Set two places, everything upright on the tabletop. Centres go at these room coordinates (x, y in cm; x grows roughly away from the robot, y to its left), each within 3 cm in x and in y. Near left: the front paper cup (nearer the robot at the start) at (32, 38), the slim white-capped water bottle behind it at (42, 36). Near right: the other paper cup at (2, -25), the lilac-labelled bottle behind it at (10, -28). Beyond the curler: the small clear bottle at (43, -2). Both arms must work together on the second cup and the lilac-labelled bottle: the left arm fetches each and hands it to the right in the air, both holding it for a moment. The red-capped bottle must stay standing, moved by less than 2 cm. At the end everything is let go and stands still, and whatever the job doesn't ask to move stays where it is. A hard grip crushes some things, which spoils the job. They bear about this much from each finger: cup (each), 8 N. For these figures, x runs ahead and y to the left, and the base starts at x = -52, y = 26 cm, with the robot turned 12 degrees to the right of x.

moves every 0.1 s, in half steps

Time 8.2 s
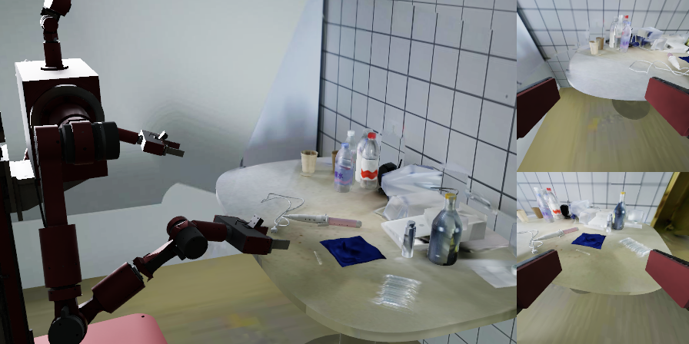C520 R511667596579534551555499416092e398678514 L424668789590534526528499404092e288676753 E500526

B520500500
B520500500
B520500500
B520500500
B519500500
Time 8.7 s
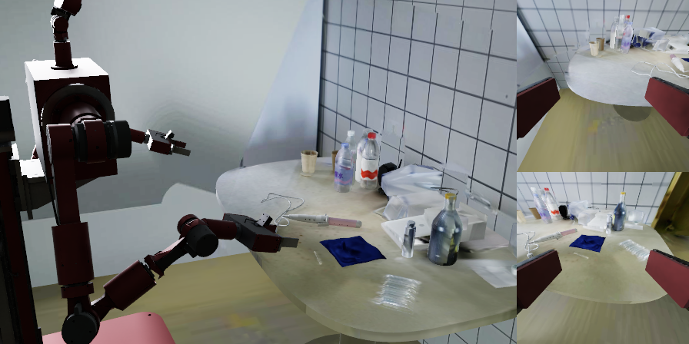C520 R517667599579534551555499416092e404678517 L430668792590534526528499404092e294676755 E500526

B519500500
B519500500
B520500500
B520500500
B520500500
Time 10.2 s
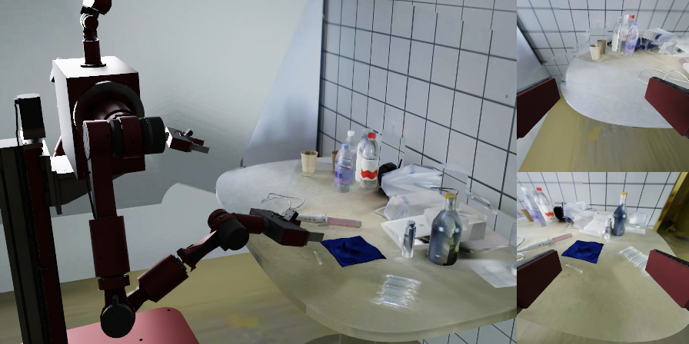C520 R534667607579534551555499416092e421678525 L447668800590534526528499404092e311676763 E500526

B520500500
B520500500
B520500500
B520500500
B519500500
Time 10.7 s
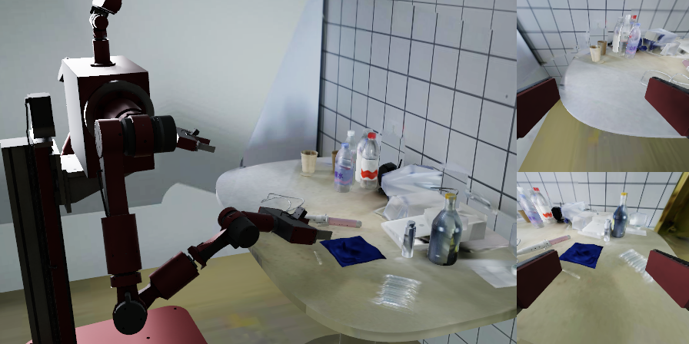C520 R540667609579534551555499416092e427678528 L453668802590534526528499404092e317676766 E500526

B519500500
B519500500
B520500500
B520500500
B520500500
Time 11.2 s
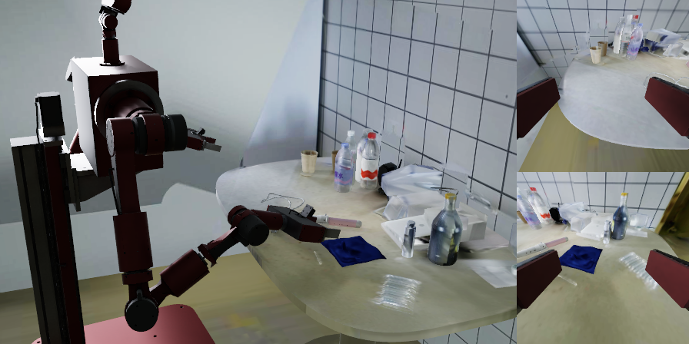C520 R546667612579534551555499416092e433678530 L459668805590534526528499404092e323676769 E500526

B520500500
B519500500
B519500500
B519500500
B520500500
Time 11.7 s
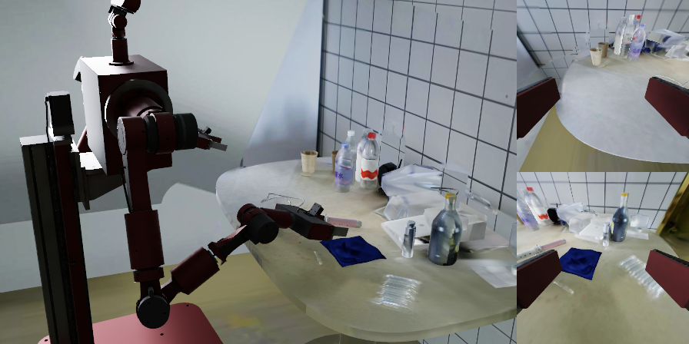C520 R552667614579534551555499416092e439678533 L464668808590534526528499404092e329676771 E500526

B520500500
B520500500
B520500500
B520500500
B520500500
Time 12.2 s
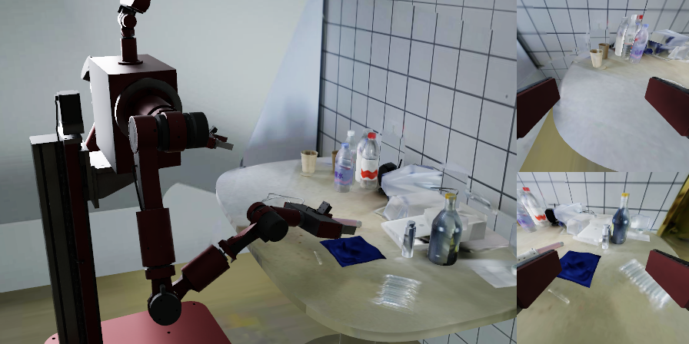C520 R558667617579534551555499416092e444678536 L470668810590534526528499404092e334676774 E500526

B520500500
B519500500
B519500500
B519500500
B520500500
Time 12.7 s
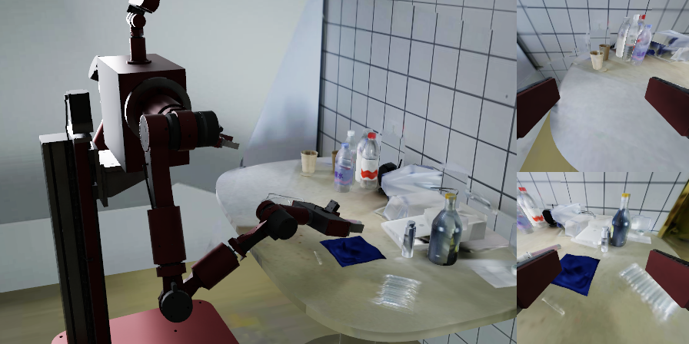C520 R563667620579534551555499416092e450678538 L476668813590534526528499404092e340676776 E500526

B520500500
B520500500
B520500500
B520500500
B519500500
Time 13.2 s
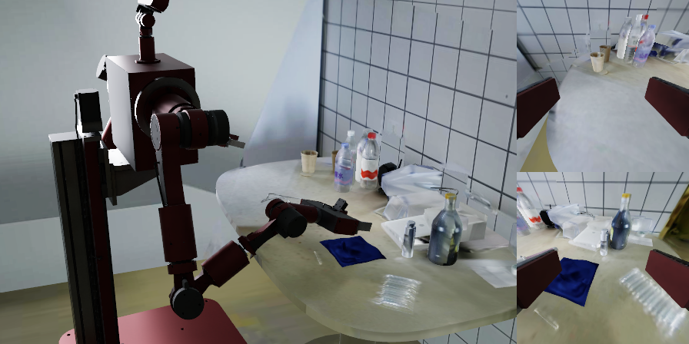C520 R569667622579534551555499416092e456678541 L482668816590534526528499404092e346676779 E500526

B519500500
B519500500
B520500500
B520500500
B520500500
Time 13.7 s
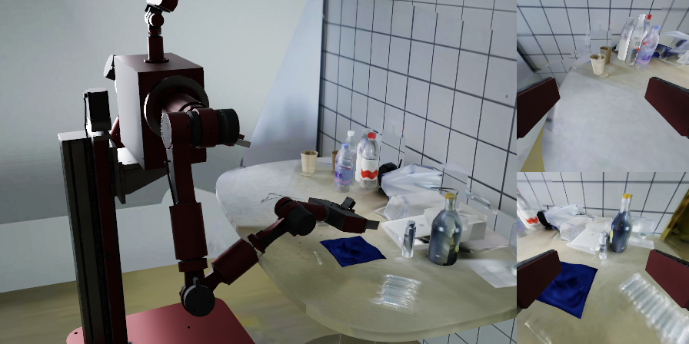C520 R575667625579534551555499416092e462678544 L488668818590534526528499404092e352676782 E500526

B520500500
B520500500
B520500500
B520500500
B519500500
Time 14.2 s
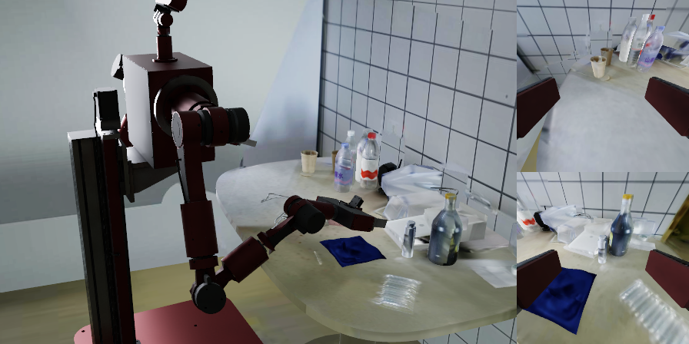C520 R581667628579534551555499416092e468678546 L494668821590534526528499404092e358676784 E500526

B519500500
B514500500
B510500500
B505500500
hold
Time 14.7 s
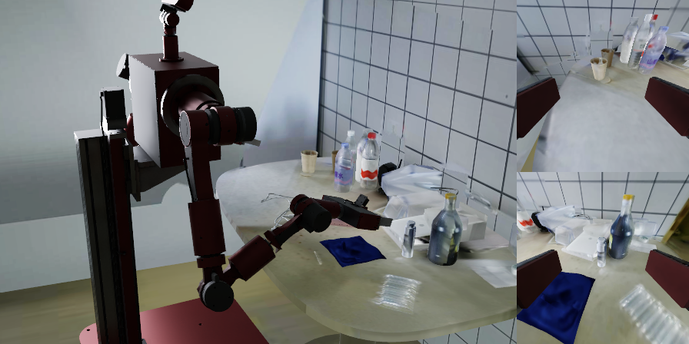C520 R585667629579534551555499416092e471678548 L497668822590534526528499404092e361676786 E500528

hold
hold
E500612
E500612
E500570
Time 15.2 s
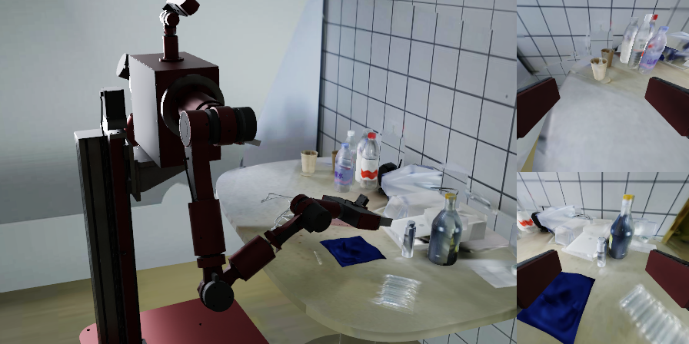C520 R585667629579534551555499416092e471678548 L497668822590534526528499404092e361676786 E500545

E500519
hold
hold
R507508503502500501465 L517510506501498503500
R512516508501498503465 L533522509501496503500
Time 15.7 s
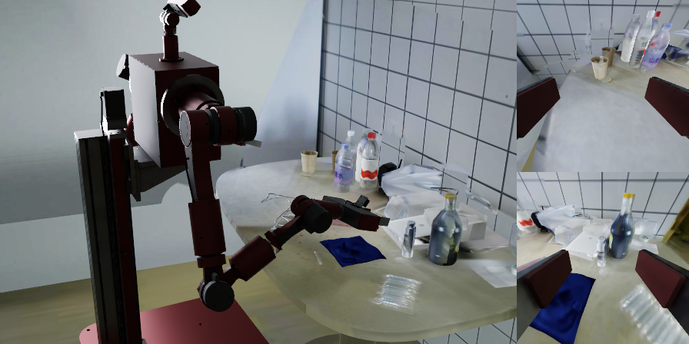C520 R585668630579534551555500416065e472678548 L499670823590535527529500404092e365677785 E500549

R522530514498496504487 L561540515500492504500
R531540519496496505500 L580556521498488505500
R540552523496496505500 L595562524497486505500
R545558527496494505500 L598564525497486505500
R539552525497494507500 L597560524497488505500
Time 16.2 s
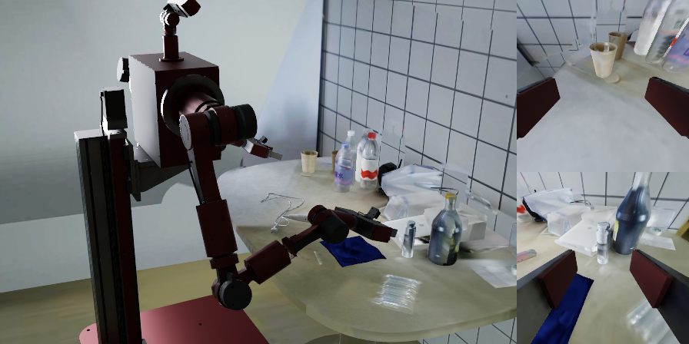C520 R593680635575539553558499419057e480679550 L518685828584541535538501408092e387684778 E500549

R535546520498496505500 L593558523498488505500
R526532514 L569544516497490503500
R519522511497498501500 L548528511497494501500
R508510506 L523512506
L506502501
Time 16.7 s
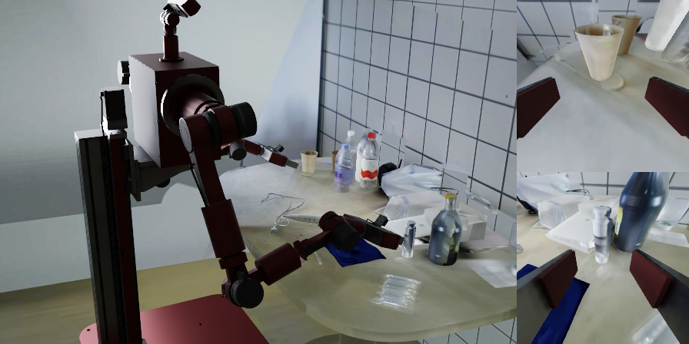C520 R599688638573542554560499420057e486679553 L535695832580544540544500410092e405684774 E500549

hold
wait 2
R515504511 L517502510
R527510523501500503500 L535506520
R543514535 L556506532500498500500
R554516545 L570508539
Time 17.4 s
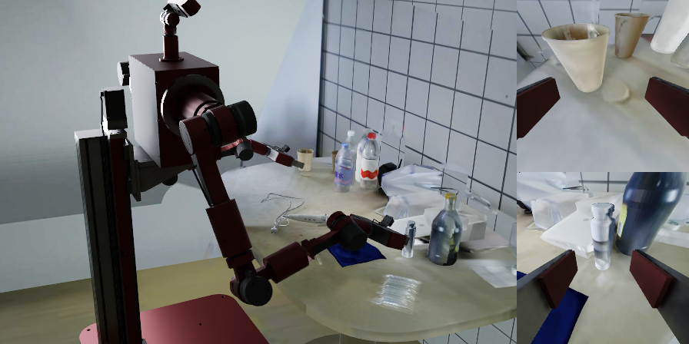C520 R606690643572543554560500420057e492680558 L543697837580544540545500411092e412682777 E500549

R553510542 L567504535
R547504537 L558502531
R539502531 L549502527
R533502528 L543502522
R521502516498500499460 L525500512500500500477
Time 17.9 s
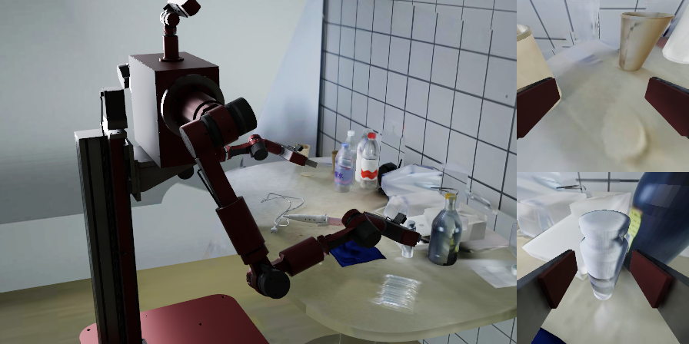C520 R617692652572543554560500420045e501680567 L556699844580544540545501411085e425678782 E500549

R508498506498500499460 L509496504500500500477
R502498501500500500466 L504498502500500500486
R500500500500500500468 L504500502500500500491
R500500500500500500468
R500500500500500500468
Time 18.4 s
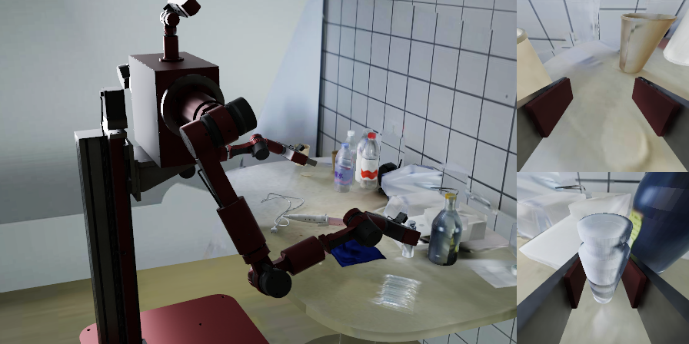C520 R617692652572543554560499420033e502680568 L557698844580544540545501411064e426678783 E500549

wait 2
R498478499 L489498495
R494458499 L478496490
R485442518500496500490 L463496481500500500529
R475436535500490500490 L448496474500498500529
R463456571500484500490 L441496484500494500508
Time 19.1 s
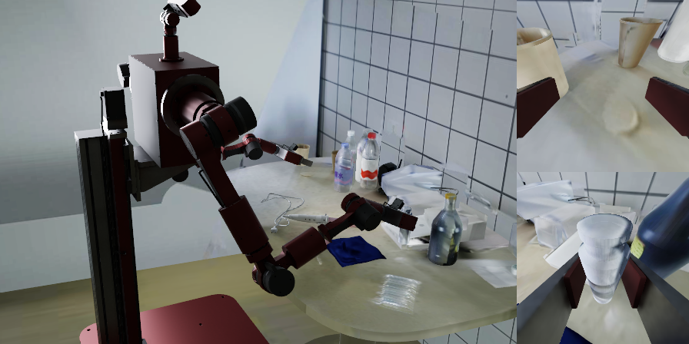C520 R613681657569544557564499423033e505680571 L549697840580543542546500411093e420681779 E500549

R454480600500480500490 L439496494500492500500
R450490616502476501490 L450494519500486500500
R450492616502476501490 L458494540499480502500
R451492616500476500490 L466490550500476500500
R451494616500474500490 L471488555500476500500
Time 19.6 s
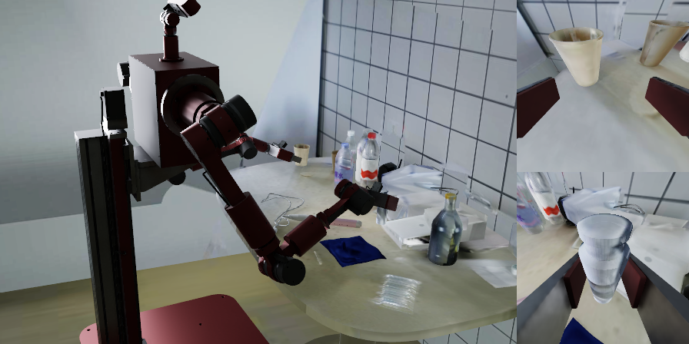C520 R600679687555544571579499439033e510679583 L537695848572544554560500420093e417682771 E500549

R453494617500474500490 L479490541500482500500
R455494618502474501490 L485492528500488500500
R455496618502472501490 L494498513
R457498619500474500490
R465516596501480498490
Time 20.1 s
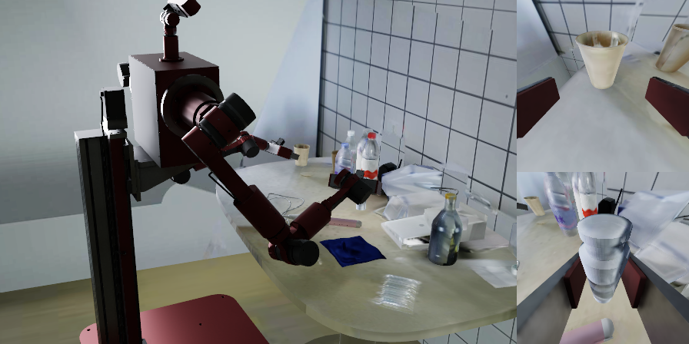C520 R590679714538544581591499458033e516676597 L534694853568544559566500425093e420681768 E500549

R474538572503484499490
R487550538501490503490
R492548516
R497540505
R499536502
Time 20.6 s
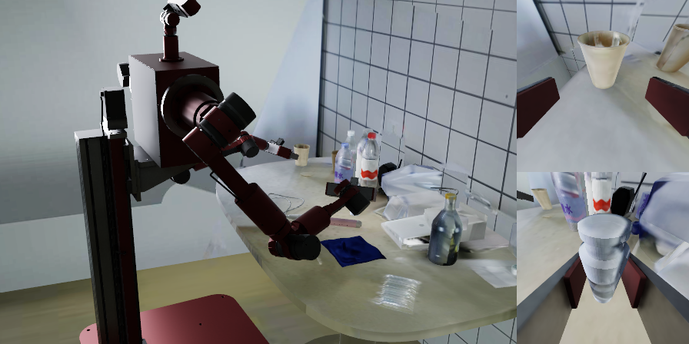C520 R586690725531543584594499465033e517675601 L534694854567544559566500425093e420681768 E500549

R500520500
R500504500
hold
hold
R501500498499500497525 L511506509
R499500497499500497525 L524512520
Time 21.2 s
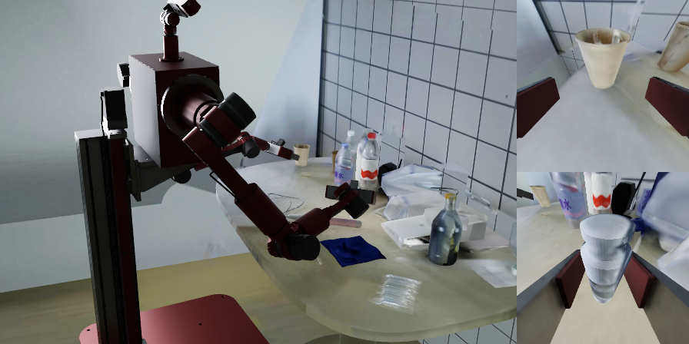C520 R586692725531543584594499465040e516676601 L535695854567544559566500425093e421681769 E500549

R498500499500500500516 L538514533
L547516541
L547508541
L542502537
L536500532
